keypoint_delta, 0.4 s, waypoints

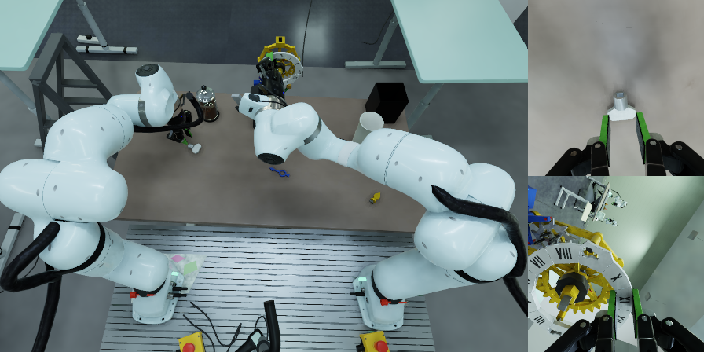R 31 652 716, 1 -1 100, -50 -87 -1, 20. L -289 980 649, 11 99 -3, 40 -1 92, 33. Camera 1050, 1 90 44, 100 -1 0

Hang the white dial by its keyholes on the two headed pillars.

R500498512487484501507519501 L500501500502499504499500496
